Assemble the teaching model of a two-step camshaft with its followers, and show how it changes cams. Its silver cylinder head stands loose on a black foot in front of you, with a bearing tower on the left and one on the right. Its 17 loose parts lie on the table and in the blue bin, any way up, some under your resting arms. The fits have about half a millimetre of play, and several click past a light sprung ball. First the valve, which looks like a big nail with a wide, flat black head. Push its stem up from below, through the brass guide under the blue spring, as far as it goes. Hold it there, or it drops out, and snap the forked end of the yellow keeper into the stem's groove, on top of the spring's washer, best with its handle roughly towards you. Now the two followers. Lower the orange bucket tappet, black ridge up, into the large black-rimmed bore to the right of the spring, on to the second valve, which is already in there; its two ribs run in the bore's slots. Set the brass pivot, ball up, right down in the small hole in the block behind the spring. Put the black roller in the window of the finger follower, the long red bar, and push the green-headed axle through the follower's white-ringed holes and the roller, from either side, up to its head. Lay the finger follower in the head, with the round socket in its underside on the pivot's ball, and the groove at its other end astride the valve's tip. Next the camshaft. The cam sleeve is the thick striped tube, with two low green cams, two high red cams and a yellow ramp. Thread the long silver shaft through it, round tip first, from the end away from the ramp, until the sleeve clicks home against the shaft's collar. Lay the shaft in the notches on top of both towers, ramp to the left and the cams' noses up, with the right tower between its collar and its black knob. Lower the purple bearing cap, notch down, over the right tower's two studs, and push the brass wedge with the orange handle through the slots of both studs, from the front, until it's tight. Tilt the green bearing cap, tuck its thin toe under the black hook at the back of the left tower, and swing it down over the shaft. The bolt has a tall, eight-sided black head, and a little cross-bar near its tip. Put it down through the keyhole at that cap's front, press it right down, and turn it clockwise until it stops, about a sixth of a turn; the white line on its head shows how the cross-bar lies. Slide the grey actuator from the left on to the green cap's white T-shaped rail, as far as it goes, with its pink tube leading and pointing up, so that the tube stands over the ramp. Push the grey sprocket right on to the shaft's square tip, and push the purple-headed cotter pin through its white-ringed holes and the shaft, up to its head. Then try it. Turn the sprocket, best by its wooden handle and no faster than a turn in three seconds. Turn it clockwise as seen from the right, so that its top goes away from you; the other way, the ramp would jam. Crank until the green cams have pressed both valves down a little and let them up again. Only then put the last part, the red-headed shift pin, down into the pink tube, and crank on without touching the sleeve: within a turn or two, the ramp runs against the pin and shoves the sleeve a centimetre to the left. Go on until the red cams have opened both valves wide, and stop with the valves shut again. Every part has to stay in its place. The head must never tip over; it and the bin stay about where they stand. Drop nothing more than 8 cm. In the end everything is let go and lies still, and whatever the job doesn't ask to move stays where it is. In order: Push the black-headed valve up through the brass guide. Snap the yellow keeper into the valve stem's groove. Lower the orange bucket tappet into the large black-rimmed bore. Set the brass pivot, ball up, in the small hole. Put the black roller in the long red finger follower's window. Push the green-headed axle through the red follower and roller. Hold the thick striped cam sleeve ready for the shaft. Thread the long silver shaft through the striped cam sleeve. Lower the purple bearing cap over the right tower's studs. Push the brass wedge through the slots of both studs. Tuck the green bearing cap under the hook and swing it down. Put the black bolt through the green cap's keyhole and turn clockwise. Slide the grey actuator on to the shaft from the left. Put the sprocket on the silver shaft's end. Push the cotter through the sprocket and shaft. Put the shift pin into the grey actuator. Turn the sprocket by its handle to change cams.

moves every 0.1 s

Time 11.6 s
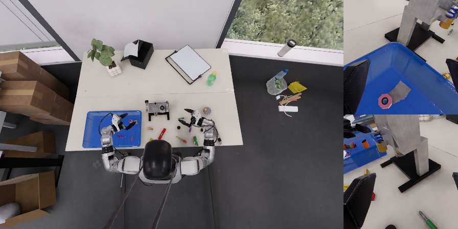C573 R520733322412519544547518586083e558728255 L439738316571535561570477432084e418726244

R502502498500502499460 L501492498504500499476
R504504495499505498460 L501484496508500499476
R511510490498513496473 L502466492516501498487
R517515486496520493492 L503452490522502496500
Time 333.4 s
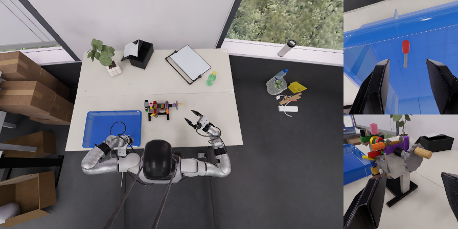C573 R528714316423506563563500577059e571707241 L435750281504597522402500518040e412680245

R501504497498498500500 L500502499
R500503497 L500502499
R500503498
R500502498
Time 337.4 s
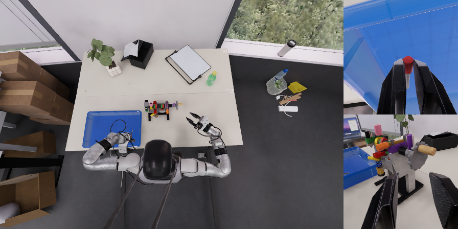C573 R528714315420504560560510579032e571708241 L436751287506597524401503516010e411682250

R493504493477494530500 L510467551515481484491
R492504500472493537500 L512458559516476480491
R491504506470492540500 L513453560516474478491
R491506517469491540500 L511448559514472475491
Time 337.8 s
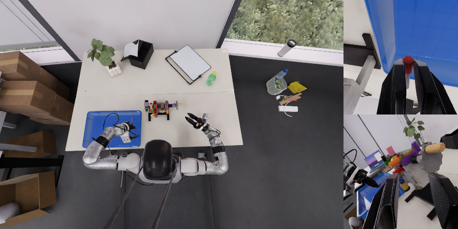C573 R525714316418486555540554574032e569713245 L440738306518588544403525491010e411682252

R490508524468491540500 L510445558513471472491
R491508529472492536500e480528533 L509442555510469468491
R492509528474492531500e477526532 L508440552507467466491
R494508521482494521500 L508442545502468463491
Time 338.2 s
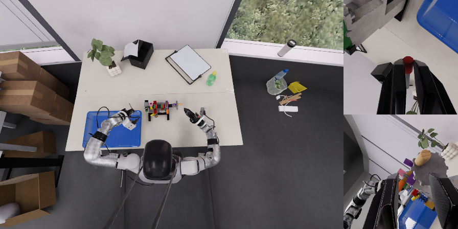C573 R523716326423468555504584555032e563721256 L444719324528574561427558463010e412682257

R497504515489496512500 L507445539499468461491
R497503507494498506500 L509452531493471458491
R495501502497498503500 L511456525490473456491
R495500499e492509502 L515463517485478456491
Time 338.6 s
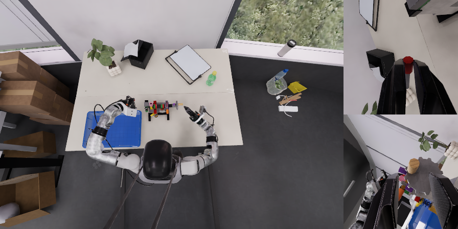C573 R523717329425466557497588548032e561723259 L448705334540565565478576438010e414682263

R495500499e490511502 L519468511482481456491e505505516
R496500499 L526473503478487456491e505507516
R497499500 L529474498476491456491
R496499499 L534470492476496456491
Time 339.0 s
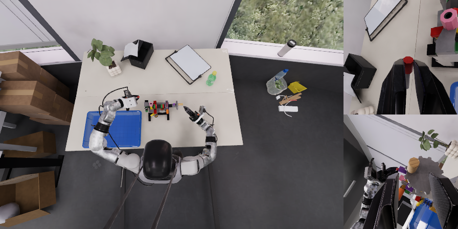C573 R523717329425467557497588548032e559725259 L457697335561557555524553419010e415684268

R496499500 L536476488474500457491
R497499499e490509502 L535478485475504461491
Re490510502 L534479483478507466491
L525481486484507475491
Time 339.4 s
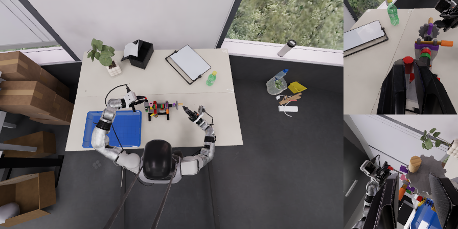C573 R522717329424466556496587548032e557727260 L469692330584540537535513407010e417685271

L519484489489506481491
L510489495495503490491
L505492497499501495491
L502493499
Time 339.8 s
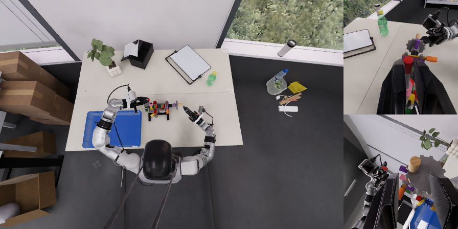C573 R522717329424466556496588548032e557727260 L472690328589533531533501405010e417686272

L501494500
L501494500
L501494500
L501496500
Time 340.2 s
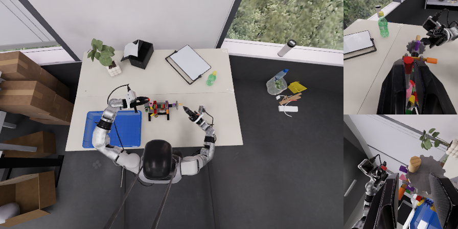C573 R522717329424466556496588548032e557727260 L472689328589532532533502406010e417686272

L500497500
L501498500
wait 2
R494497505
R487495510
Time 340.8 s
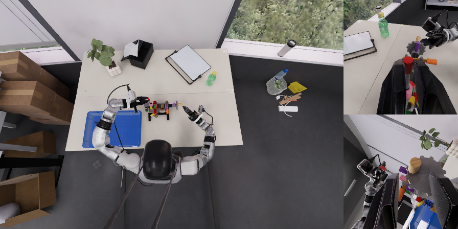C573 R521716330424466556496587548032e556727261 L472689328589532532533502406010e417686272

R485494511
R487495510
R491496507
R492497506e489505506
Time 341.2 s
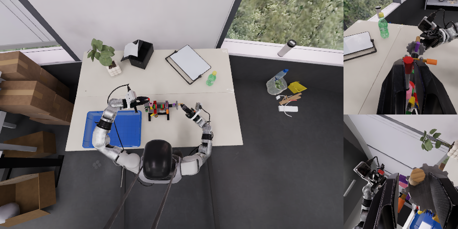C573 R516714333424466556496587548032e554728264 L472689328589531532533502406010e417686272

R496499503e491505504
R498500501
R501501500500501498468
R500500500500500499468
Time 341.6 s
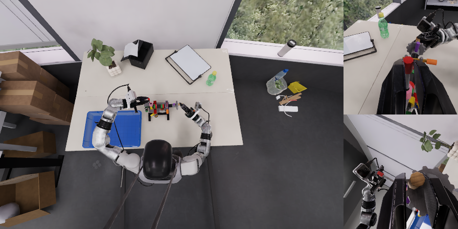C573 R516714334424466556497588548015e552729265 L472689328589531532533502406010e417686272

R499500499500500499482
R499500499500500500487
R499500499500500500487
R499500500500499500487
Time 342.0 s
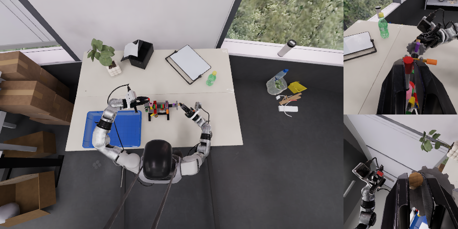C573 R516714334424467556497588548013e552729265 L472689328589531532533502406010e417686272

hold
hold
hold
hold
R500500502
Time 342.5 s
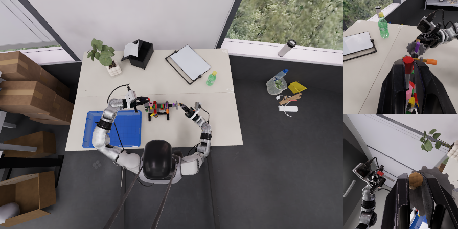C573 R515714334424467556497588548013e552729265 L472689328589531532533502406010e417686272

R499499505
R499501508
R499502509
R499504508
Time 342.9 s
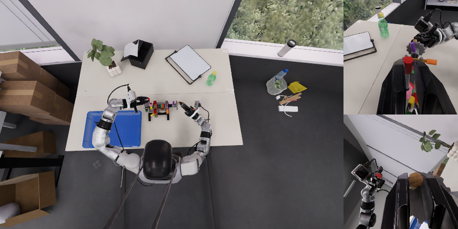C573 R515714336424466556496588548013e551728267 L472689328589531532533502406010e417686272

R499505508
R500507507
R500508507
R500509505
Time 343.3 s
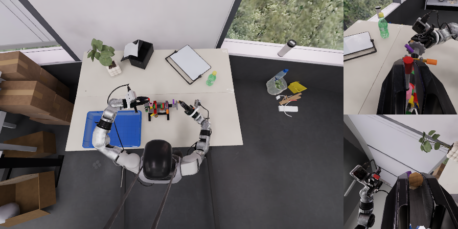C573 R515716339424466555496587549013e551727270 L472689328589531532533502405010e417686272

R500510505
R499511503
R499512502
R500512500
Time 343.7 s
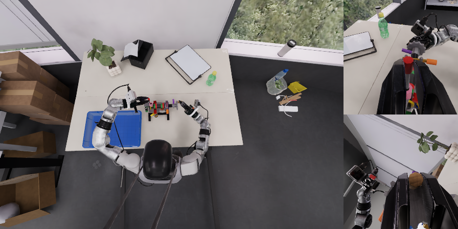C573 R515719340424466556497587549013e550726271 L472689328589531532533502405010e417686272

R500512499
R500511497
R500510496
R500509494
